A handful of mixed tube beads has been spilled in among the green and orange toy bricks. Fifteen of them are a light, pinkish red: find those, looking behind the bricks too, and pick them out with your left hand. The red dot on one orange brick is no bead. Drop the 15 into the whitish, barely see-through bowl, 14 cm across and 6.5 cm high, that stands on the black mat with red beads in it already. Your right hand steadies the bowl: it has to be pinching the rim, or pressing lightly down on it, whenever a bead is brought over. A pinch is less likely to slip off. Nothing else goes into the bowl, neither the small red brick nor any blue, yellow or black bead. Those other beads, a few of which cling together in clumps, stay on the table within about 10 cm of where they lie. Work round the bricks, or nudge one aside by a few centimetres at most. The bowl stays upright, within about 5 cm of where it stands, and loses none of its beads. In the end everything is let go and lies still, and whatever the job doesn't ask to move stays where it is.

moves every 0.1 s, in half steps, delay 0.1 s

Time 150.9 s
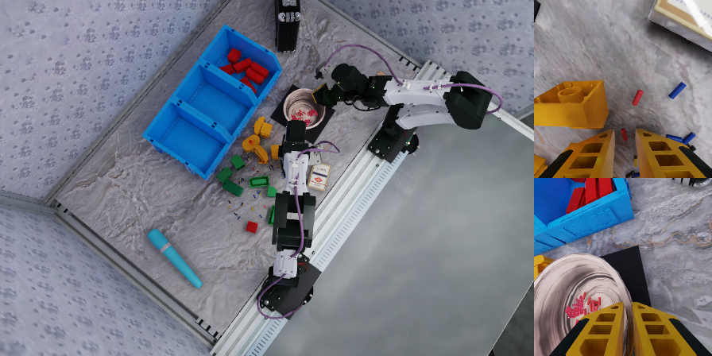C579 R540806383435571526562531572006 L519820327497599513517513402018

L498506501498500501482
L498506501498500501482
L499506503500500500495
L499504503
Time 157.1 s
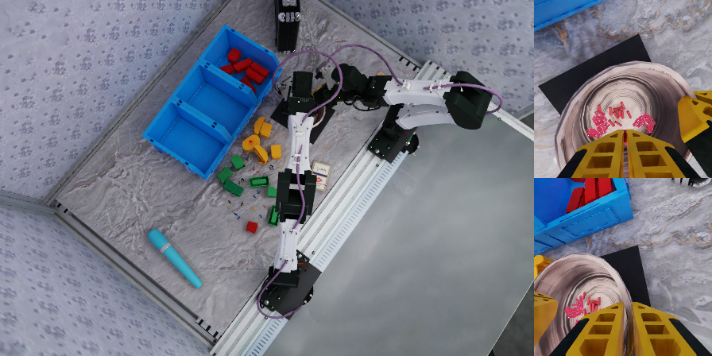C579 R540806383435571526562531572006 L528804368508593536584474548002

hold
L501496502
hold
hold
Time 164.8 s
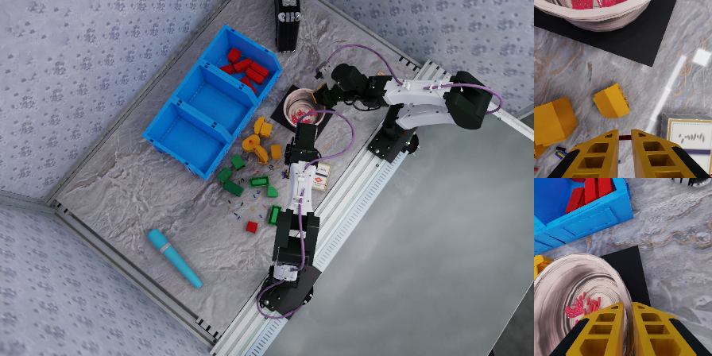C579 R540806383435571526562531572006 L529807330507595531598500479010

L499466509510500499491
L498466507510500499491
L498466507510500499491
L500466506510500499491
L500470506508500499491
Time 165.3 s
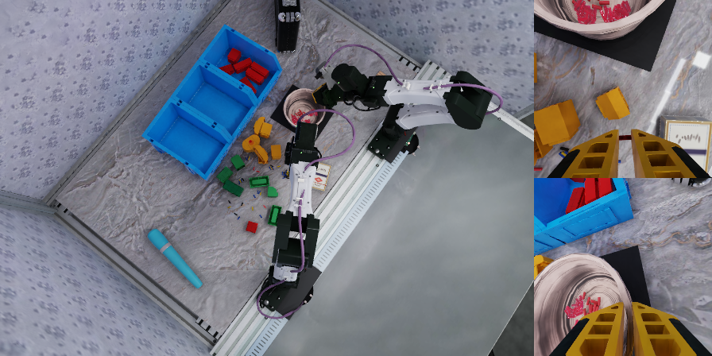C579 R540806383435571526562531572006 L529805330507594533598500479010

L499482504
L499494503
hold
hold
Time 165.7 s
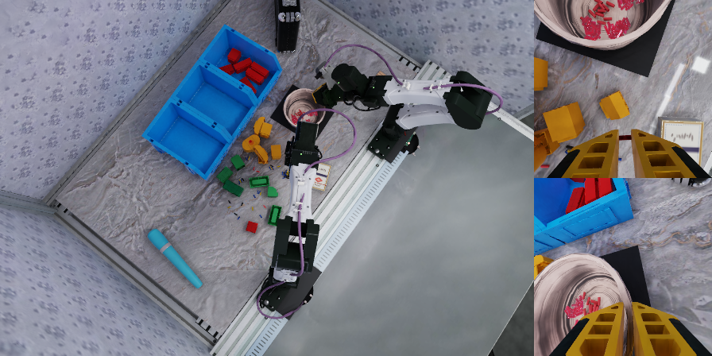C579 R540806383435571526562531572006 L529802331507593536598500479010

hold
hold
L500498517502500499491
L499494534504498499491
L499490568500474487491
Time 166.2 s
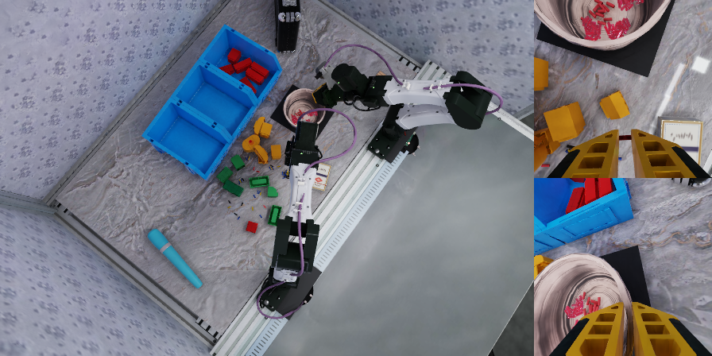C579 R540806383435571526562531572006 L529801332508593537598501479010

L498500590492448477491
L496518597481420464491
L495530589472402457491
L497536582471404455491
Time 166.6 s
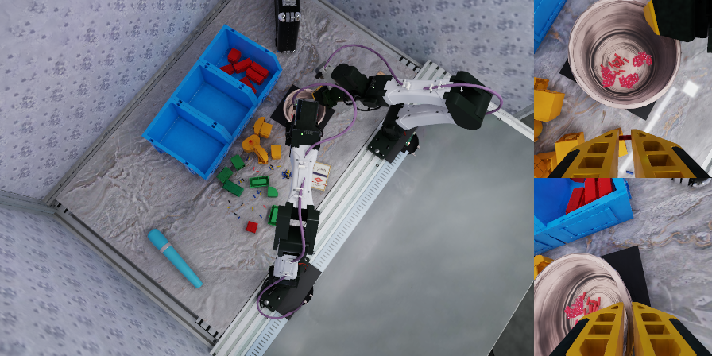C579 R540806383435571526562531572006 L529795347508590543600493496010

L496542580475410458491
L497556563479438471491
L497568552483462481491
L498576530483480489491
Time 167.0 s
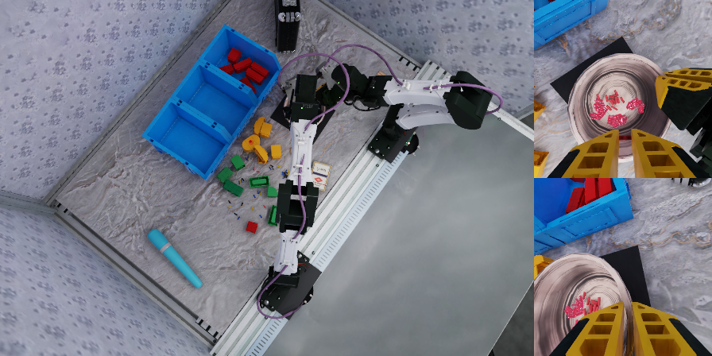C579 R540806383435571526562531572006 L529793364508590542589475537010

L498576518485488495491
L497566503486492496491
L497554499489496498491
L497546499491496499491
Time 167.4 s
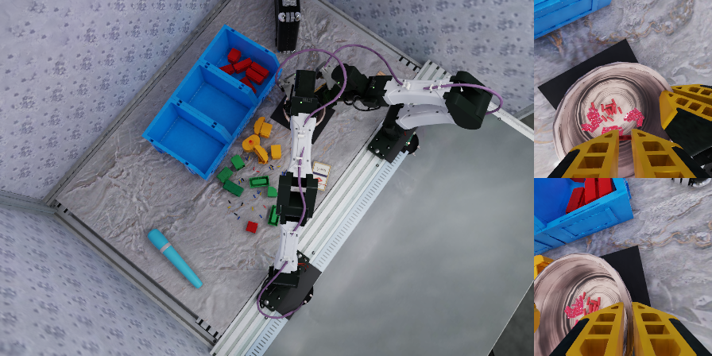C579 R540806383435571526562531572006 L530798368508591540585473545010

L496544499491498499491
L497544499491498499491
L497544499491498499491
L497540499491498499491
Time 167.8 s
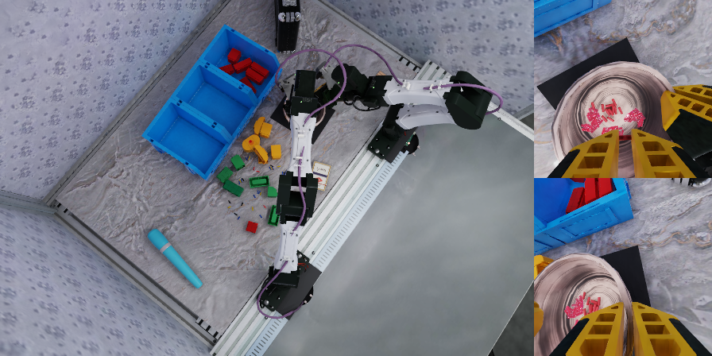C579 R540806383435571526562531572006 L530800368508592539585473545010

L497528499493498498491
L498510501
hold
L501494502
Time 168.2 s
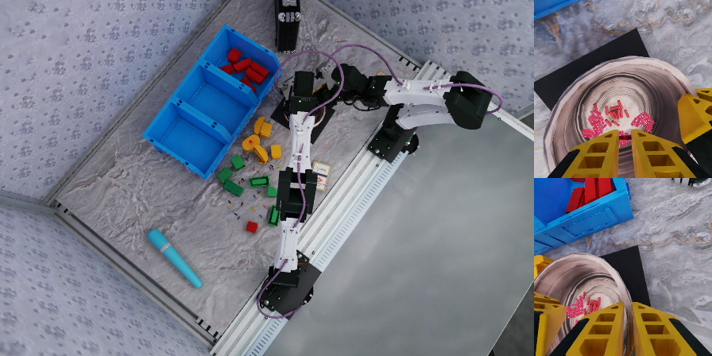C579 R540806383435571526562531572006 L529804368508593536584474547010

hold
hold
hold
hold
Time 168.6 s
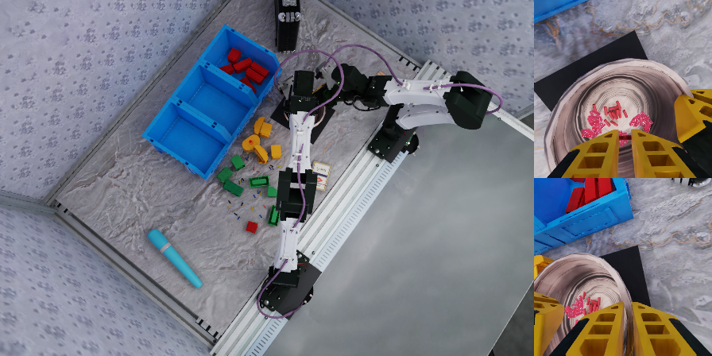C579 R540806383435571526562531572006 L529804368509593536584474547010

hold
hold
L500498500500500500514
L500496500501500502507
L495486487500500500505
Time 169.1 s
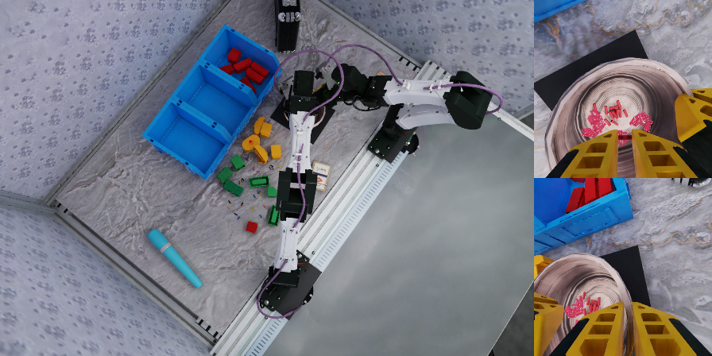C579 R540806383435571526562531572006 L529804368509593536584474547016

L491478474
L474470431496496499500
L455456391493492498500
L441436364496490495500
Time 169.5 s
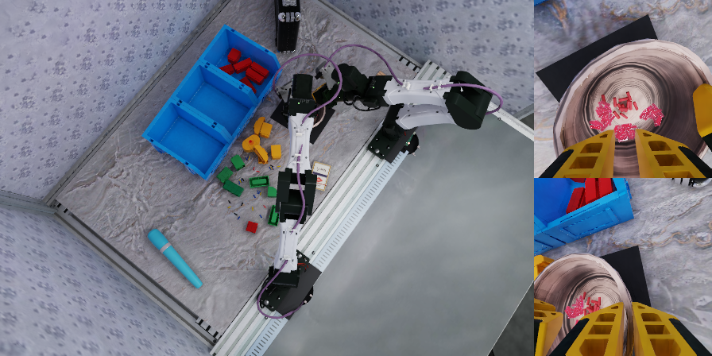C579 R540806382434571526562531572006 L528805363509594532584475549017

L428444345493486492500
L431466340491484486500
L440480341493482481500
L448490340497480480500
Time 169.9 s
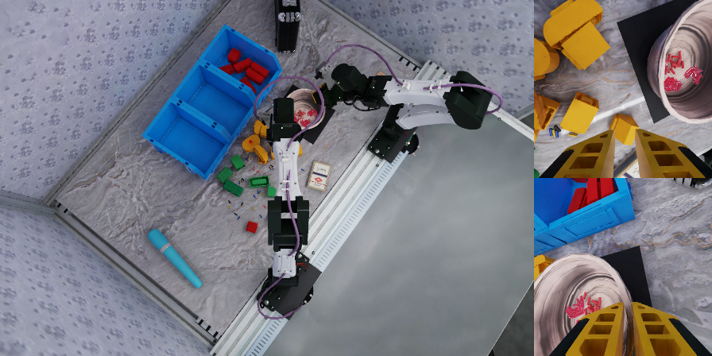C579 R540806382434571525562531572006 L516800338510596526577476559017

L449496344501478478500
L453504353502474482500
L453514362503472484500
L462532375498472488500
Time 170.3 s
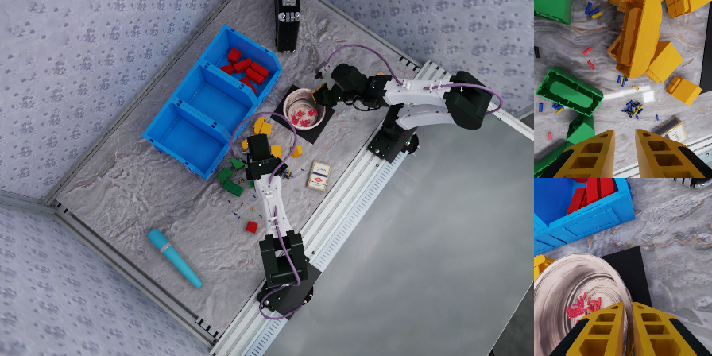C579 R540806382434571525562531572006 L506801311516596522563473573017

L466544387495474491500
L481554416487482492500
L489560438481488490500
L499552466484496491500
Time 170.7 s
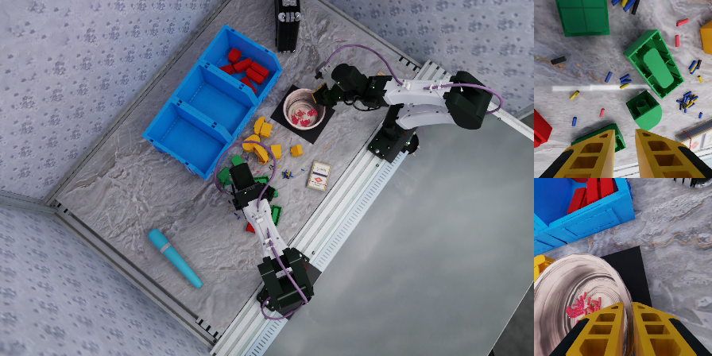C579 R540806382434571525562531572006 L499808294519597517548476585017

L506554475483500489500
L510538481489504493500
L510522486496504495500
L509510488
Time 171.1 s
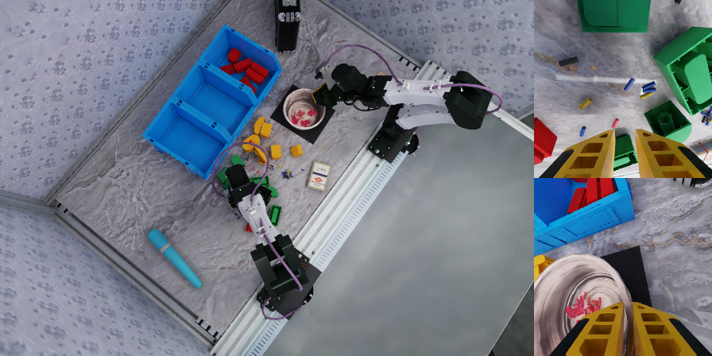C579 R540806382434571525562531572006 L499814291522597509544481588017

L509508488
L508508487
L508508487
L507506489
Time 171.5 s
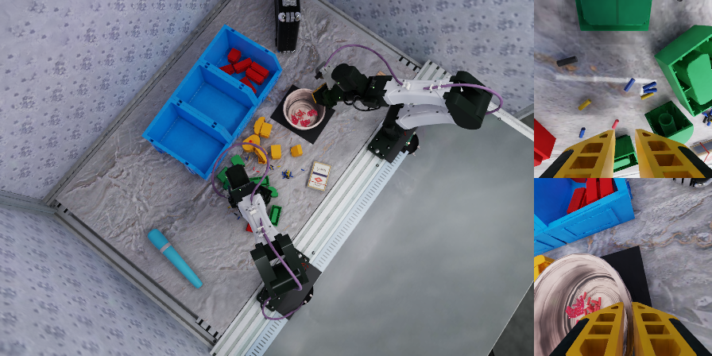C579 R540806382434571526562531572006 L499815291523597509545481588017

L504502494
hold
hold
L498496501
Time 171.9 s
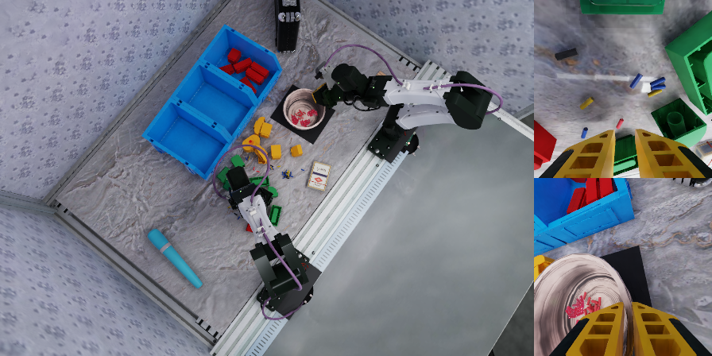C579 R540806382434571526562531572006 L500816290524597508546481587017

L499496503
L498496501
hold
hold
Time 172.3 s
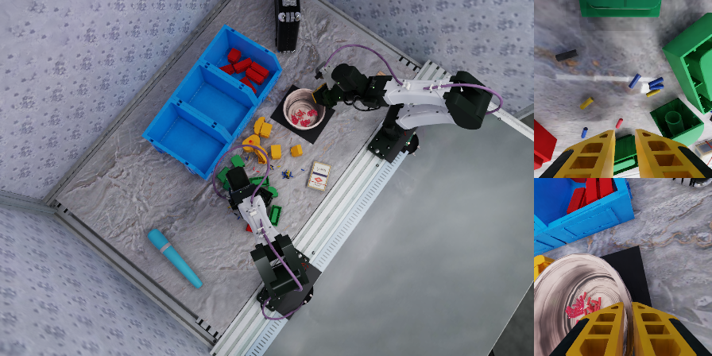C579 R540806382434571526562531572006 L500816290524597509546481587017

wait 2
L501510497496502499500
L499518496490502497500
L500524494488502496500
L502528493487502494500
L502524493488502496500
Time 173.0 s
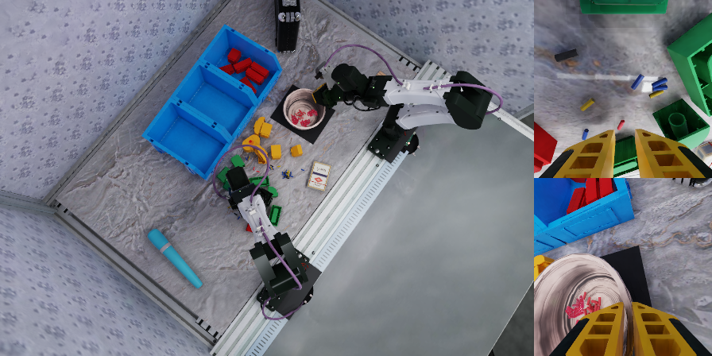C579 R540806382434571526562531572006 L500816290524597508546481587017

L501520496490500495500
L501516497492500496500
L499514498493500498500
L500510500
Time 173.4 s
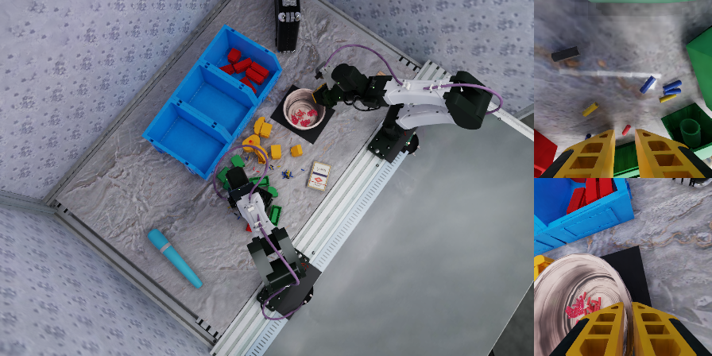C579 R540806382434571526562531572006 L500819289526596504546484587017

L500510500
L500510500
L500510500
L498508501
L499504503
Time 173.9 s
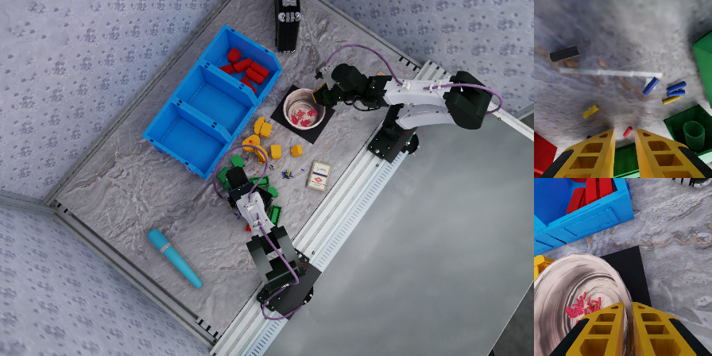C579 R540806382435571526562531572006 L500819288527596503546484587017

L499504503
L499504503498500501483
L499504503498500501483
L499504503498500501495
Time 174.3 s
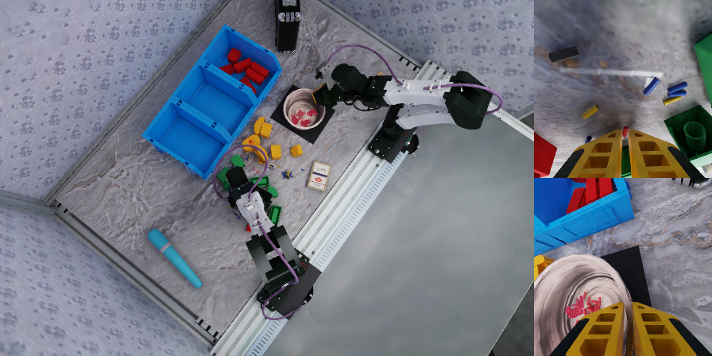C579 R540806382435571526562531572006 L500819288527596503546485588004

L499504503
L499504503
L498504501
L492474503513498508499
L488444502526496514499
L495404523544504523499
L504376541557510529499
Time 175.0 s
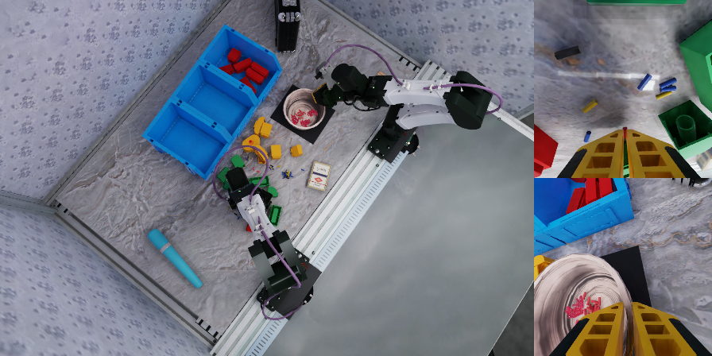C579 R540806383435571526562531572006 L500818289525597506546482587002

L511410530541512520499
L511454513519508510499
L503488503503502503499
L503494501
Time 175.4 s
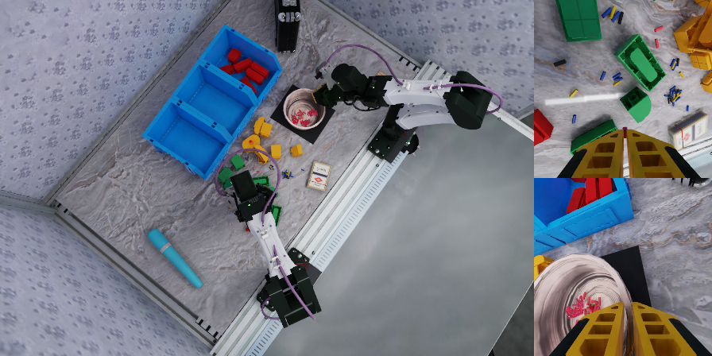C579 R540806383435571526562531572006 L500803294515595529551468580002

L503494501
L503494501
L503494501
L500494500
L500494500
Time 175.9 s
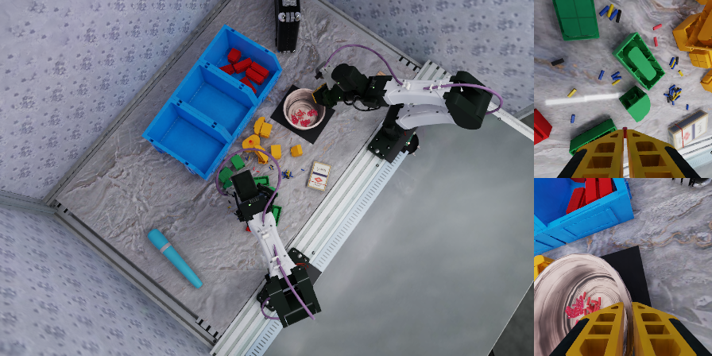C579 R540806383435571526562531572006 L500803294515595529552468579002

L498494501
L498494501
L496494501
L499494503
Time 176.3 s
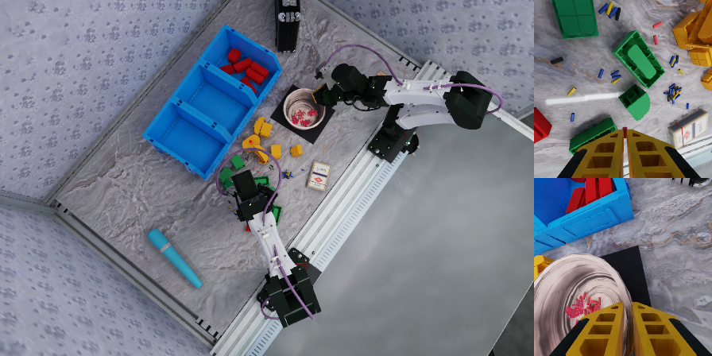C579 R540806383435571526562531572006 L500803294516595528552468579002

L498496501
hold
hold
hold
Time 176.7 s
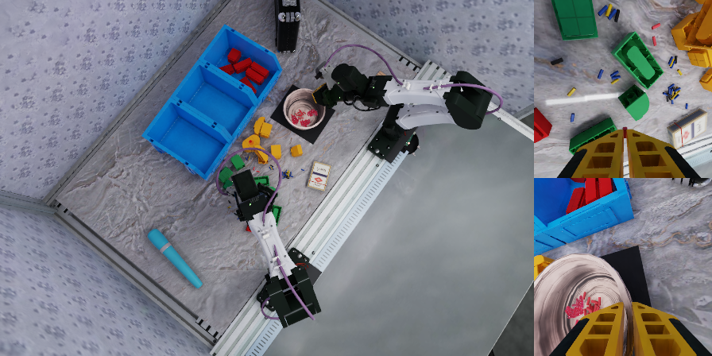C579 R540806383435571526562531572006 L500802294515595529552468579002

hold
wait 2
L507498519500506500499
L515496535500512500499
L532492580498524501499
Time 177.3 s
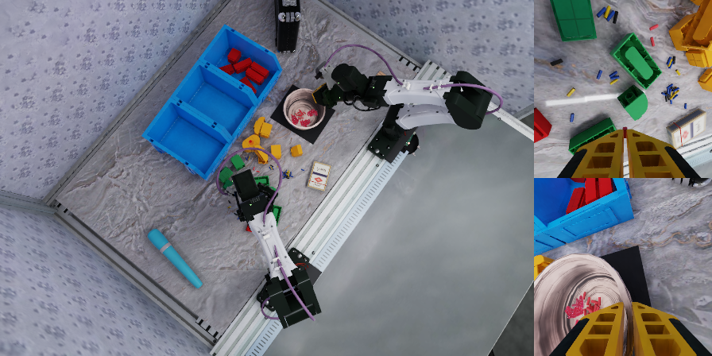C579 R540806383435571526562531572006 L501801295515594530553467578002

L544496612494532502499
L553500638494534508499
L556500648497532516499
L556502648499526522499
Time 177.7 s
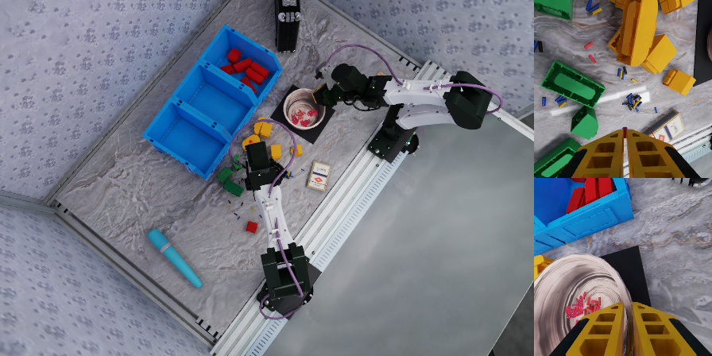C579 R540806383435571526562531572006 L508798314517595527568468566002

L552506649500522523499
L550514648504514522499
L547520647505510521499
L543528635507508514499
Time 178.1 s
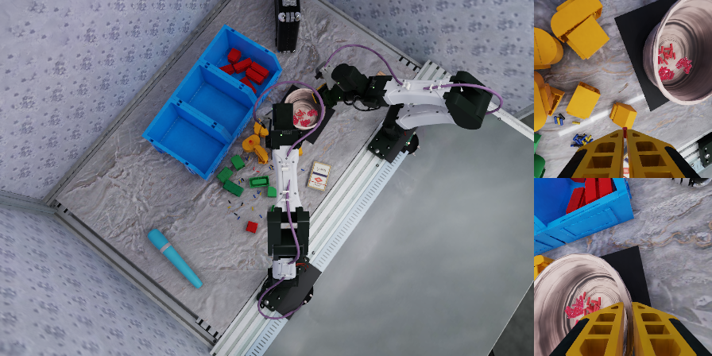C579 R540806383435571526562531572006 L519795341512594531580473554002

L541534628508506510499
L532544603506504506499
L527550588504504505499
L519556559
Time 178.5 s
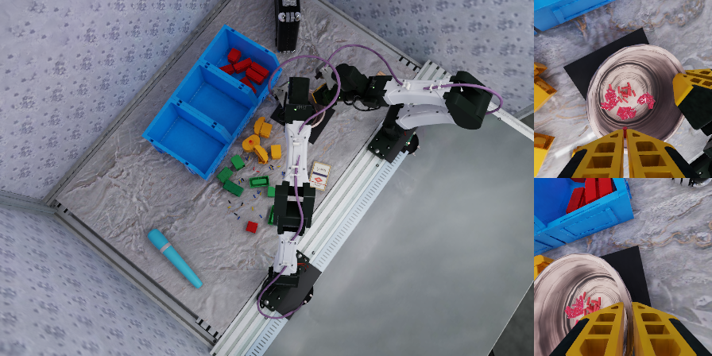C579 R540806383435571526562531572006 L526795362509592538583472548002

L513558544
L505554521494500502499
L504546511494500502499
L502538506494500502499
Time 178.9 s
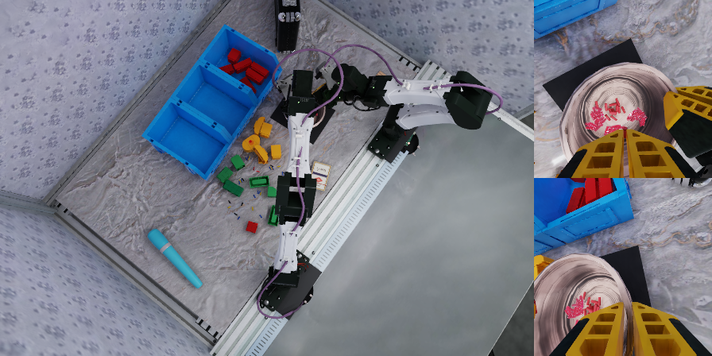C579 R540806383435571526562531572006 L528798368509592539584472547002

L502536506
L502536506
L502538506
L501536504
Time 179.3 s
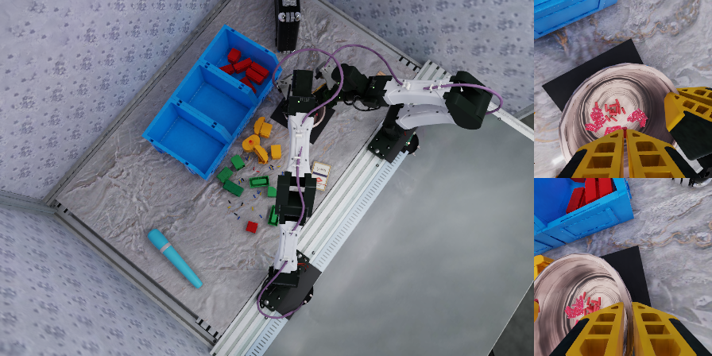C579 R540806383435571526562531572006 L528799368509592538584473547002

L501524504
L501506504
L500496506
L500494506
